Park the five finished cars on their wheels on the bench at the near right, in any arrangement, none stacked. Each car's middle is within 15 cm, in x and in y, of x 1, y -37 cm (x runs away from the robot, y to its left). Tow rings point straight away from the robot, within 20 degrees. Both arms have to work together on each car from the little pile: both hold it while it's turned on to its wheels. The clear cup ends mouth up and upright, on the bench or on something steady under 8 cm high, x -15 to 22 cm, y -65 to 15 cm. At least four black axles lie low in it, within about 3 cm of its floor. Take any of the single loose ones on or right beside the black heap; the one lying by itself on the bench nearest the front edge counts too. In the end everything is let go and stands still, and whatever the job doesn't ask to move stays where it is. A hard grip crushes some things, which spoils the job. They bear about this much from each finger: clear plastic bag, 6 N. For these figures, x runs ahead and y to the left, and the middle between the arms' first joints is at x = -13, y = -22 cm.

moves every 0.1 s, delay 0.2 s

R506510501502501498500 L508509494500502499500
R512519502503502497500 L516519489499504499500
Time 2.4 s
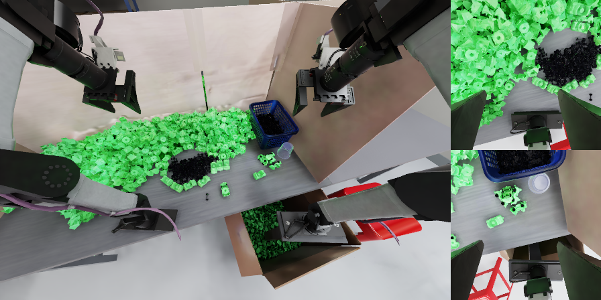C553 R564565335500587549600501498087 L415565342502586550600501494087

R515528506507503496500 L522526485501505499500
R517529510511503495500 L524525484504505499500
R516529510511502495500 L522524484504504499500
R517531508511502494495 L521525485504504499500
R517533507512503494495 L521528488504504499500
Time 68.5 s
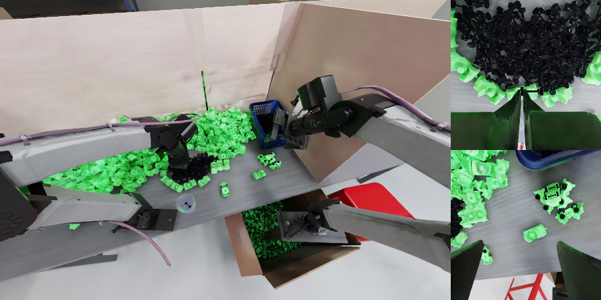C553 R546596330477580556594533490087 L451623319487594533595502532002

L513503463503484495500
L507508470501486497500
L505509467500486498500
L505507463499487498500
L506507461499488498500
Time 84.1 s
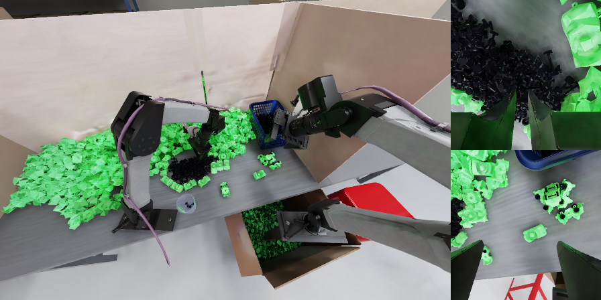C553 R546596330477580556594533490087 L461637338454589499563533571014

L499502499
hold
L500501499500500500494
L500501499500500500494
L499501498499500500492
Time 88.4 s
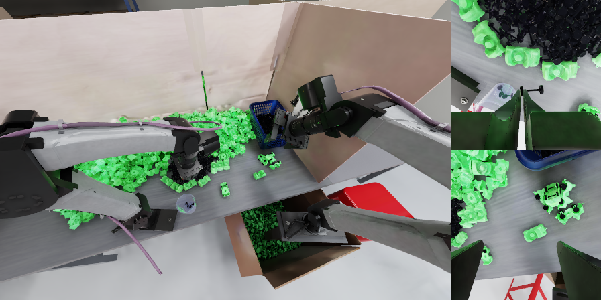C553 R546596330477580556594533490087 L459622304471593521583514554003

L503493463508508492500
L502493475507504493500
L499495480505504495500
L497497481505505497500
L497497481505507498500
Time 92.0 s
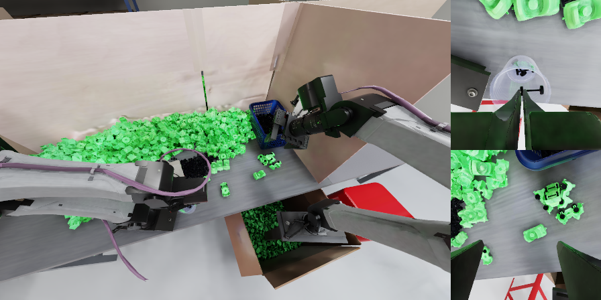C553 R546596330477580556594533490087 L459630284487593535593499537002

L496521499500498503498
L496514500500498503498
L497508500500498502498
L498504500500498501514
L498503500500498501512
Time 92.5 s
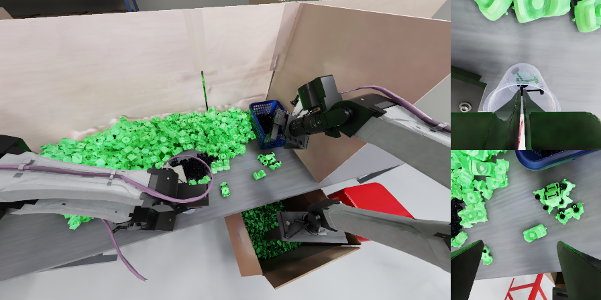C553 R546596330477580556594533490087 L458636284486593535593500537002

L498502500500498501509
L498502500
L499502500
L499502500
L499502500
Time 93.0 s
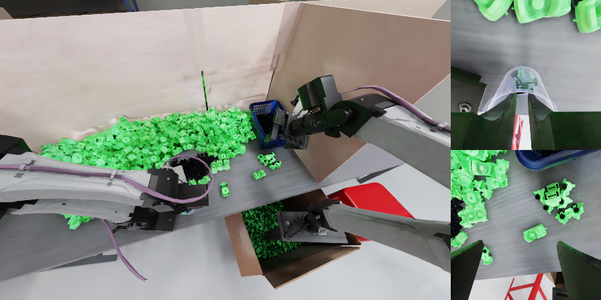C553 R546596330477580556594533490087 L458636284486593535593500537014

L499502500
L505489501500499499500
L511475502501499496500
L512462504501500496500
L512455507501501495500
L505459508499508497500
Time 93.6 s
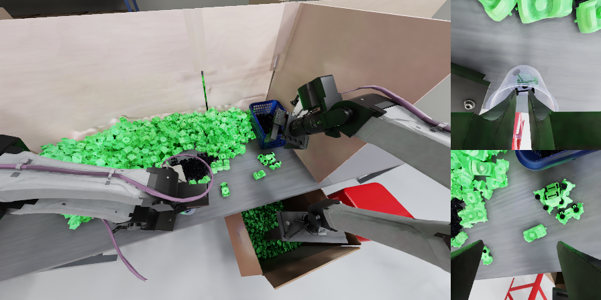C553 R546596330477580556594533490087 L458631284485593535593501537014

L501465508497514499500
L495479510495521502500
L492492511494526503500
L493497513493529502500
L493500513492532502500
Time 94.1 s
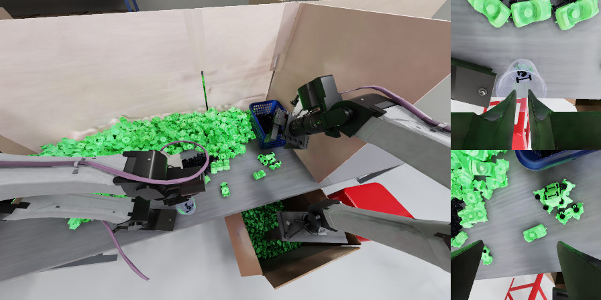C553 R546596330477580556594533490087 L457621287489593535597502526014

L492502512492533502500
L493502512492534501500
L495501513492535501500
L498500515492536500500
L500499517493536499500
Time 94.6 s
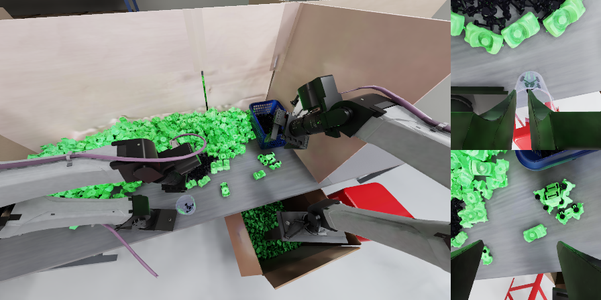C553 R546596330477580556594533490087 L456621295500595531600502494014

L502497519494536498500
L503495520494536496500
L505492522495536495500
L507491524496535494500
L508491524497535493500
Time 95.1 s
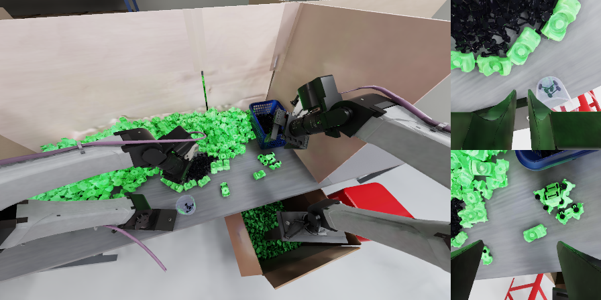C553 R546596330477580556594533490087 L454623303509597521589501455014

L507492524497534493500
L506492524498533492500
L506492525498532492500
L506492526498532493500
L505492526498532493500
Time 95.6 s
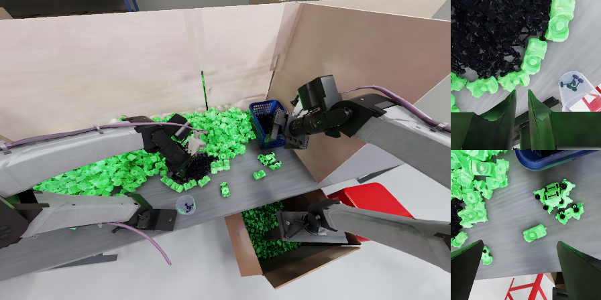C553 R546596330477580556594533490087 L453623310516598511570496429014

L505493526498531493500
L504493526499531492500
L505493526499531492500
L504495524498529493500
L503497523497528493500
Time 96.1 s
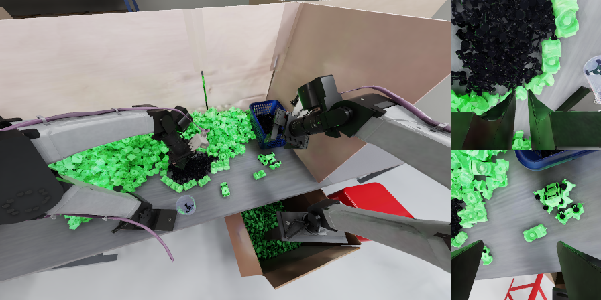C553 R546596330477580556594533490087 L451622319519598498538491408014

L502501520497525493500
L502504519497523493500
L504508512498517494500
L505511508499511494500
L505510504499506494500
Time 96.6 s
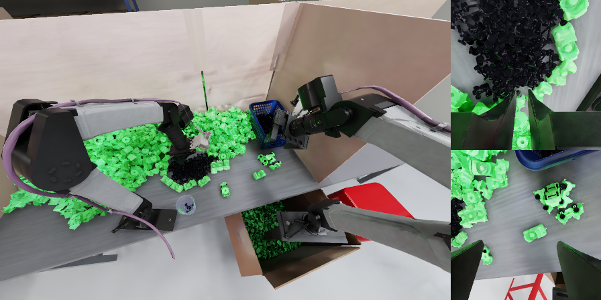C553 R546596330477580556594533490087 L449625324517598487511485402014

L504512500497503495500
L503510497496502496500
L503510497497501495500
L504509498498500495500
L504510497498499495500
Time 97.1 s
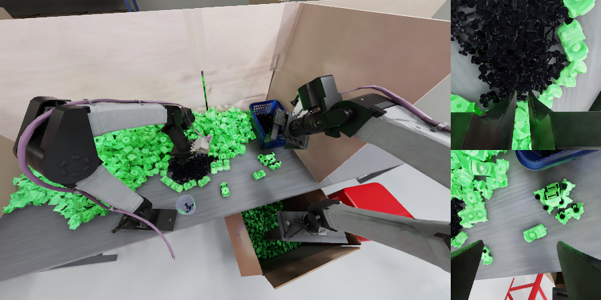C553 R546596330477580556594533490087 L449628325516598486503485401014

L504510497498499495500
L504508496497499496500
L504505497497499496500
L505503498497499496500
L505503498497499496500
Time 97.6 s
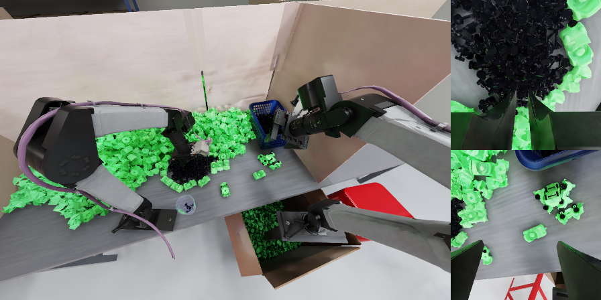C553 R546596330477580556594533490087 L449631325516598486502486401014

L505503498497499496500
L505503498497499496500
L505503498497499496500
L505503498497499496500
L504502498498499496500
L503500499499499497500
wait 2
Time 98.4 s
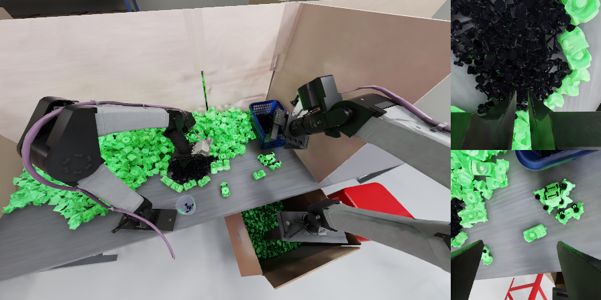C553 R546596330477580556594533490087 L450632324519597484502484401014

hold
hold
L499503499
L499507498
L499509498
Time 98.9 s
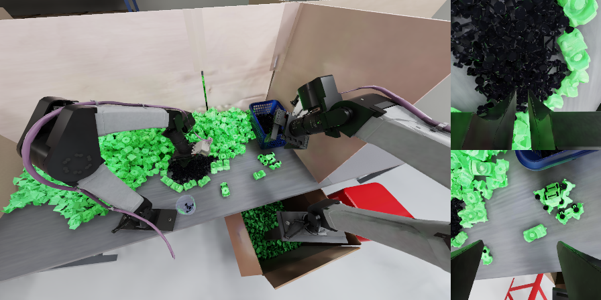C553 R546596330477580556594533490087 L451632324520597484503483401014

L499509497
L500507498
L500507497
L499509496
L498509496
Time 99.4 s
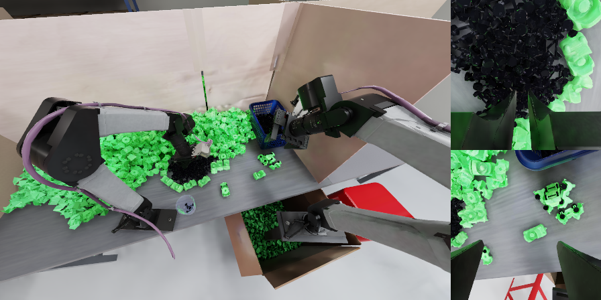C553 R546596330477580556594533490087 L451635324521597485503484401014

L497507496
L497504497
L496503497499501502495
L496503498499500502495
L496503498499500502492
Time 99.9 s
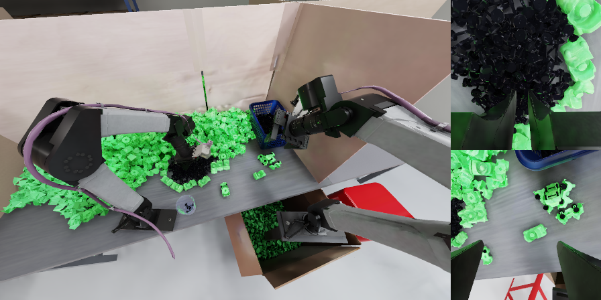C553 R546596330477580556594533490087 L451637324522596485502484401013

L496503498499500502494
L497503497499500502495
L497502497
L497503497
L497503498
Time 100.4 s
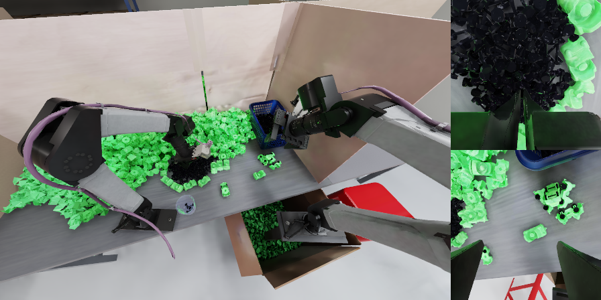C553 R546596330477580556594533490087 L451637324522596485503484401004

L497502497
L497502497
L497503498
L497503498
L497502498
L497502498
L497503497
L497503498
L497503497
L497502497
L497502497
L497503498
L497503498
L497502498
L497502497
L497502498
L497503498
L497502498
L497502497
L497503498
L497502498
L497502497
L497503498
L497503498
L497502497
L497502497
L497503497
L496497504500501503497
L496491511501501503497
L498480516504501502497
L500471519507501501497
L503462505506501500497
L505455490504501500497
L508462479506500499497
L514473474508500497497
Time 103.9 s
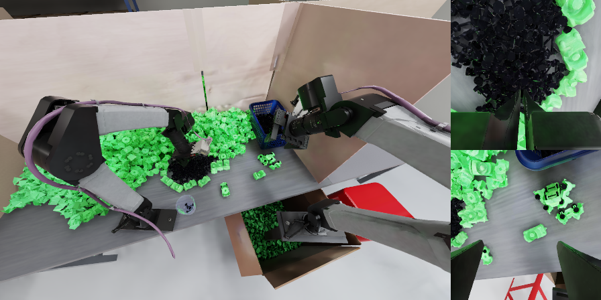C553 R546596330477580556594533490087 L450629322520596481503480402003

L513483465507499496497
L508491467503498497497
L508492467504497497497
L509493464505496497497
L509492458506496497497
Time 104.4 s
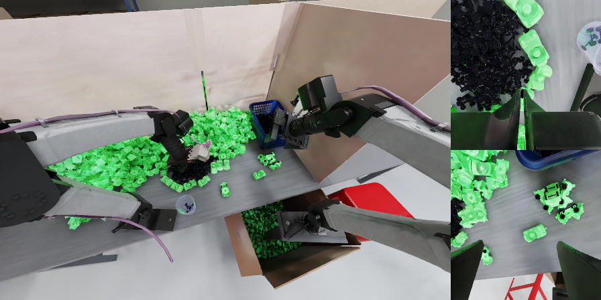C553 R546596330477580556594533490087 L453622311523596488502487401003

L507492470505496498497
L506494471506495498497
L506495467506495498497
L506494463507494498497
L504494477506493498497
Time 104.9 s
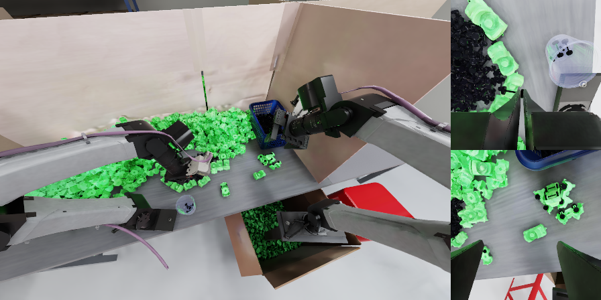C553 R546596330477580556594533490087 L458620294528596493500493400003

L504498481505494498497
L504500483505497498497
L505499482505500497497
L504498486505500497497
L503499489504499498497
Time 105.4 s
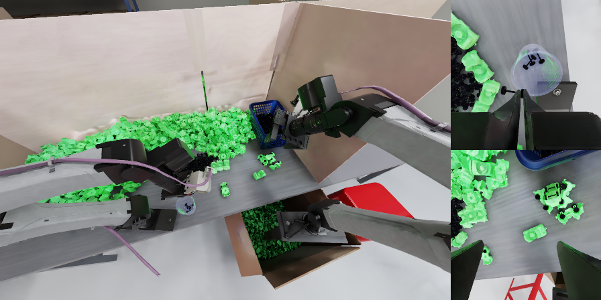C553 R546596330477580556594533490087 L460620284533595497499497400003

L502499494504498499497
L501502499503498499497
L501504502503498498497
L501506502503500498497
L501506502503500498498
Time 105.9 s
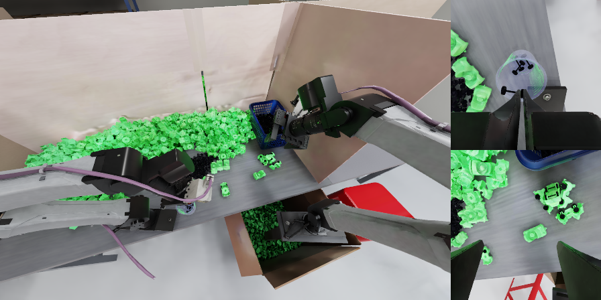C553 R546596330477580556594533490087 L462620279535594498498498400003

L501506501503501499498
L501504501503501499497
hold
L501499502
L501498502
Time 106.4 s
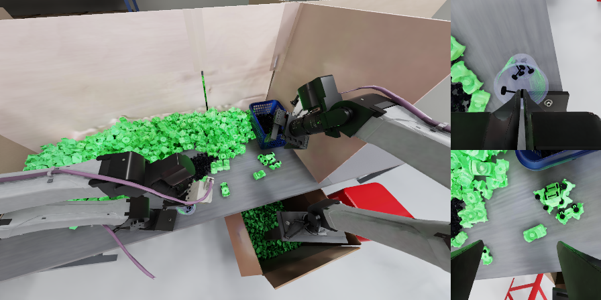C553 R546596330477580556594533490087 L462623279536593498498499400003

L501498502
L501498502
L501498502
L500498502
L500499502
hold
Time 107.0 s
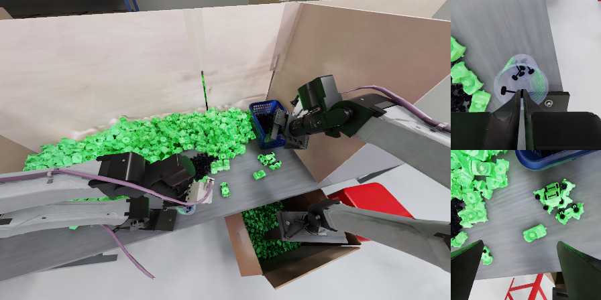C553 R546596330477580556594533490087 L463623279536593499497500400003

hold
hold
hold
L498506498
L497512496
L496518496
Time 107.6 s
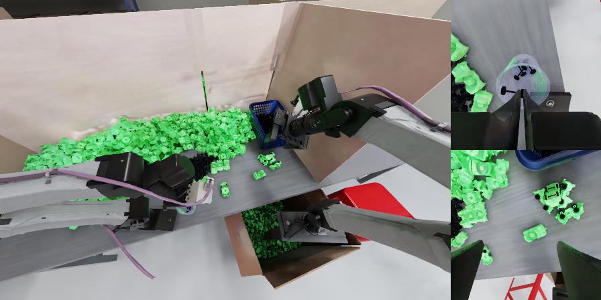C553 R546596330477580556594533490087 L463623279537593500497501400003

L498520498
L498522500
L498522500
L497522499
L497521499
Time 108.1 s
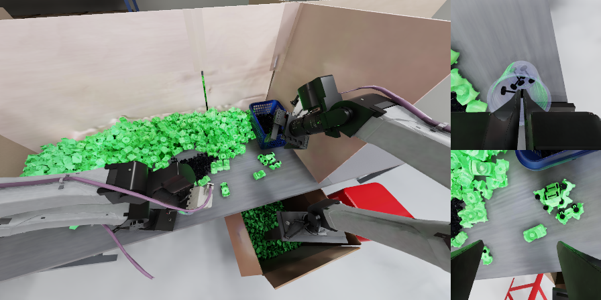C553 R546596330477580556594533490087 L463631279538592501497502400003

L496514499
L496507499
L498502500499500501514
L499501500499500501513
L499501500499500501509
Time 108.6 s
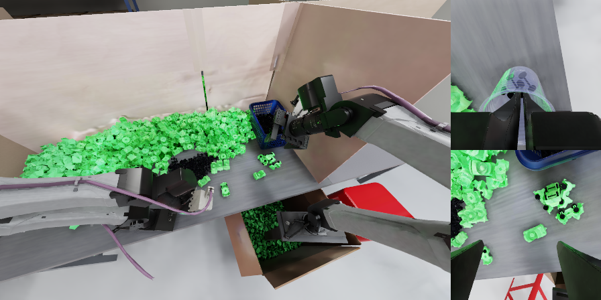C553 R546596330477580556594533490087 L462637278537593500497502400004

hold
hold
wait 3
R503496510 L505486501500500498500
R506492519500501501500 L510472503501499496500
R504491518 L512473504501500495500
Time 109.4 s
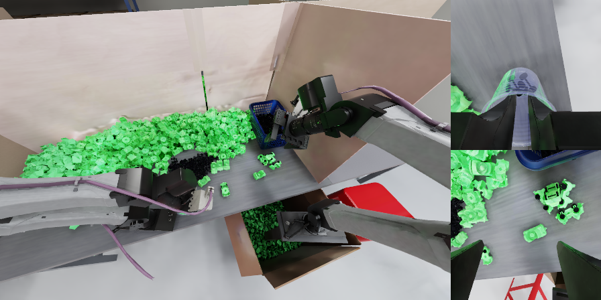C553 R547596330478580556594533490087 L462637278537593500497501400014

R501484524 L515467505502500493500
R498478532502498501500 L508465503502500495500
R499479532 L509466503502499495500
R500481532 L510467505501498495500
R501479534 L506471506500497498500
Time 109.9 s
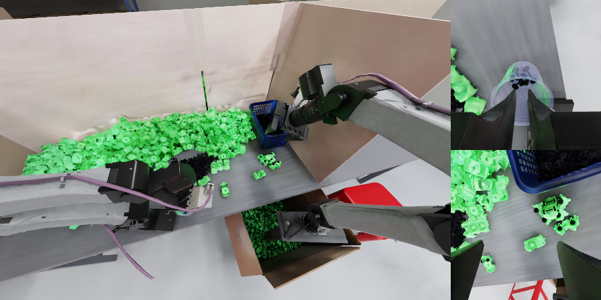C553 R548592341479580556594533487087 L462627279536593500497501400014

R500477539502498501500 L505472506500496500500
R500479536 L519479512500494499505
R500481532 L533485518501492498505
R500483527 L536489520501491498500
R498487519 L537492521501490498507
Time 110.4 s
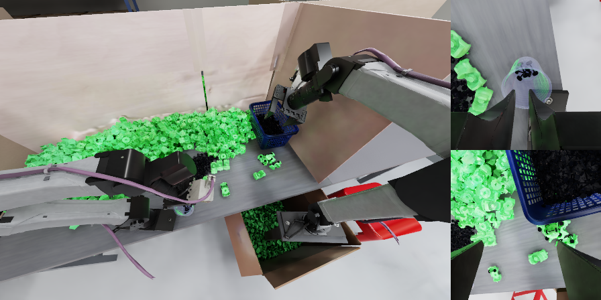C553 R549586354479581556594533487087 L465621281535594500500500400017

R496490511 L540492524502490496507
R494491507500498500500 L543492526503489496500
R494492505 L532493520502491497500
R496494505 L532493520503491497506
R497496503 L537492523503491496506
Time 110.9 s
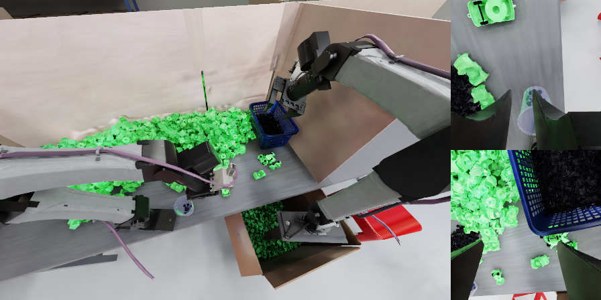C553 R548582359479581555594533488087 L479622287534594502509499400025

R497497503 L544492526503490496500
R497497503 L533492521503491497500
R497497503 L533493521503491496506
R497497503 L537492524503491496506
R497497503 L544493527503490496500
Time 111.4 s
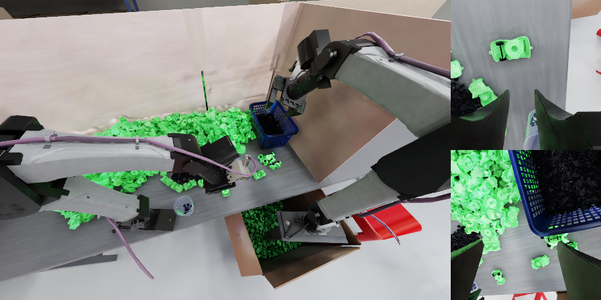C553 R548582360479581555594533488087 L492622293535594505517499401031

R497497503 L534494522503491497500
R497498502 L534494522503491497507
R498499501 L537493524503491496507
R498499500 L543493528503490496500
R498499500 L532494522503491497500
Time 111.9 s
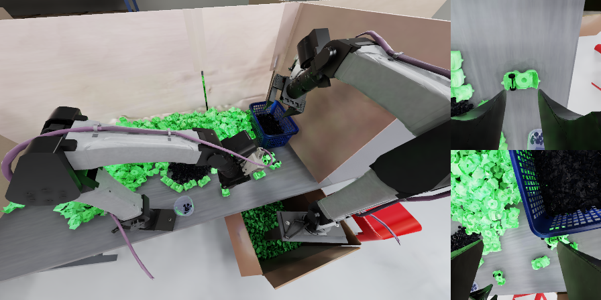C553 R548581360479580556594533488087 L507623301536593509525499403042

R498499499 L533494522503491497506
R498499500 L537494523503491497506
R498500499 L542495525503491497500
R498499500 L541498524502491498506
R498500500 L541499524502491499506
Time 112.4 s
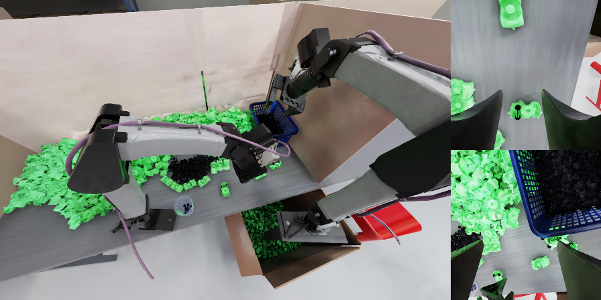C553 R548581360479580556594533488087 L520623307537592512532500405047

R498500500 L538499523502492498500
R498500499 L530506518502493498500
R498500499 L521510514502494499500
R498500499 L515512511502495499500
R498500500 L514510511503496498500
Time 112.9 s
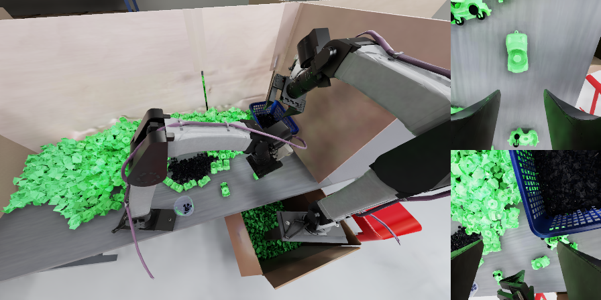C553 R548581360479580556594533488087 L534627313536592514538499407052

R498500500 L512504509503497498500
R498500499 L509503507502497498500
R498500500 L508503506502498498500
R498500500 L506504505502498498500
R498500499 L503507504
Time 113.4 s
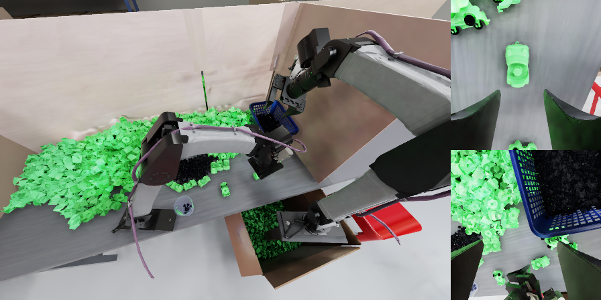C553 R548581360479580556594533488087 L537631315536592515540499408052

R498500499 L500511502
R498500500 L498511501
R498500500 L498509501
R498500500 L499507501
R498500499 L499506501
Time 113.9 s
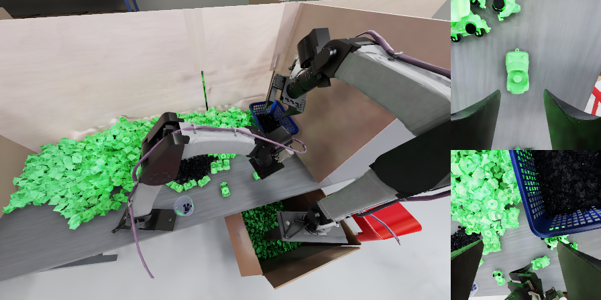C553 R548581360479580556594533488087 L538632315539591516540499408052

R498500499 L500505500501499501500
R498500500 L500505500
L500505500
L499506501
L499505501
L498505501
L499505501
L499505501
L499505501
L499505501
L499505501
L499504501
L499502501
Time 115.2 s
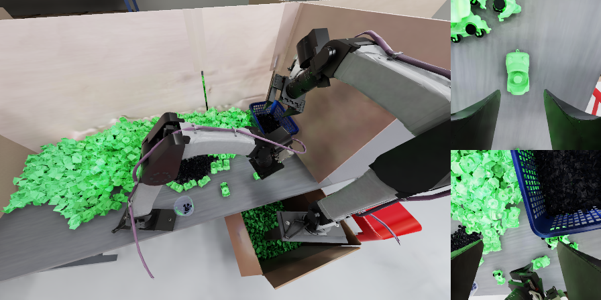C553 R548581360478580555594533489087 L538633316538591516540500408052

hold
hold
hold
L496507500500501501500
L493512500500502502500
L491512499500503502500
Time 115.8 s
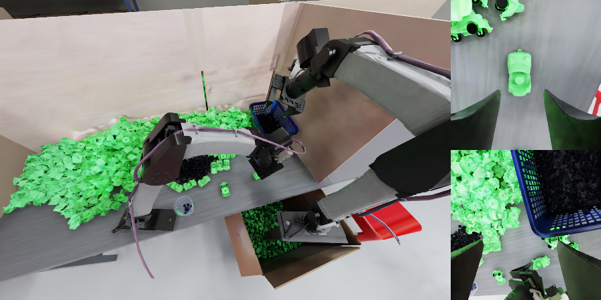C553 R548581360478580556594533489087 L538634316538591517541501409052

L495511500500503501500
L497509500
L499507501
L498508500
L500508501
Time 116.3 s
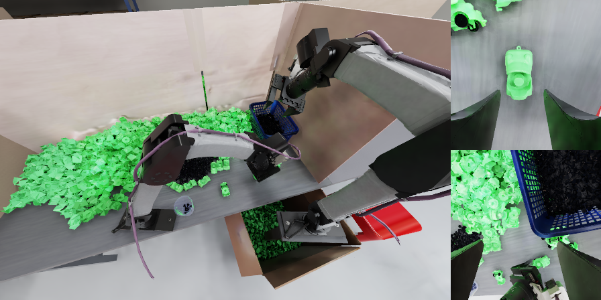C553 R548581360478580556594533489087 L536639315536592517540501408052

L501509501500501499500
L501508502
L500505501
L500502501
hold
